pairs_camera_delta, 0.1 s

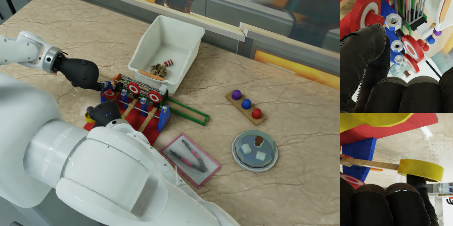R -234 40 1062, -56 37 74, 4 91 -42, 53, tips -39 -111 199, -30 -176 194, -18 -125 116, -7 -127 104, 11 -118 94. L -235 -79 1091, 31 59 75, 94 -8 -33, 0, tips 7 154 191, -1 151 182, -20 130 109, -8 128 98, 9 125 91. Camera 964, 0 -59 -81

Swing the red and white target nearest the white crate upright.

R: position x=-4 y=+23 z=+20 rotation rx=-0.9 ry=-0.2 rz=-0.1 grip=+3 thumb thumb_x=+1 thumb_y=+0 thumb_z=+0 index index_x=+1 index_y=+1 index_z=+0 | L: position x=+11 y=+34 z=+2 rotation rx=-0.4 ry=+0.2 rz=+0.2 thumb thumb_x=+0 thumb_y=+0 thumb_z=+0 index index_x=+0 index_y=+0 index_z=+0
